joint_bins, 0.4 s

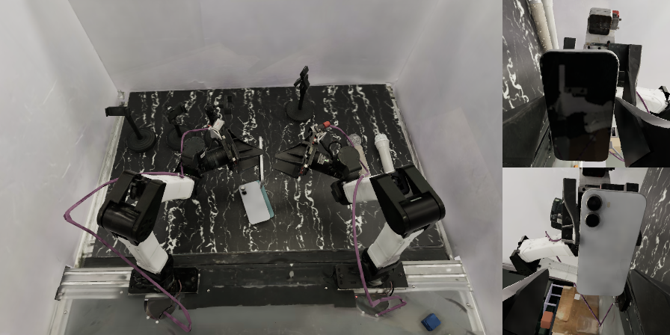R joints 18 97 30 77 -49 87, 292 -45 208, 36 93 9, 22 1 -98, 90. L joints -22 97 39 54 44 -78, 319 19 191, 39 -92 -4, -14 -10 98, 71. Camera -176 27 962, 51 1 -86, -2 -100 -2

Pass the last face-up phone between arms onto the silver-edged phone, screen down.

128 128 128 128 128 128 255 128 128 127 129 128 128 83
